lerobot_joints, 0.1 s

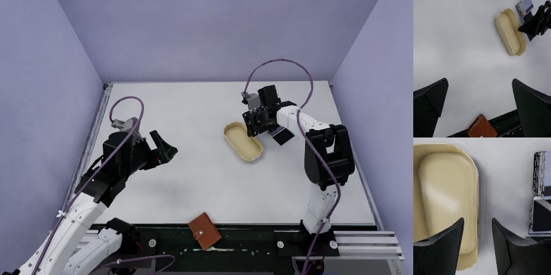R joints 14 115 84 -30 -13 -13, 434 -157 51, 39 34 -85, 53 -84 -9, 37. L joints -21 46 43 -28 5 -39, 246 171 210, 77 -39 -50, -4 -82 57, 86. Camera -124 9 885, 53 3 -84, 1 -100 -2
{"right_j1.pos": 14.5, "right_j2.pos": 115.1, "right_j3.pos": 83.6, "right_j4.pos": -29.9, "right_j5.pos": -13.0, "right_j6.pos": -12.7, "right_grip.pos": 42, "left_j1.pos": -20.9, "left_j2.pos": 46.0, "left_j3.pos": 43.4, "left_j4.pos": -27.7, "left_j5.pos": 4.7, "left_j6.pos": -38.6, "left_grip.pos": 100}

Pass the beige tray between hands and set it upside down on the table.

{"right_j1.pos": 14.5, "right_j2.pos": 116.0, "right_j3.pos": 81.1, "right_j4.pos": -27.5, "right_j5.pos": -13.1, "right_j6.pos": -12.7, "right_grip.pos": 42, "left_j1.pos": -20.9, "left_j2.pos": 46.0, "left_j3.pos": 43.4, "left_j4.pos": -27.7, "left_j5.pos": 4.7, "left_j6.pos": -38.6, "left_grip.pos": 100}
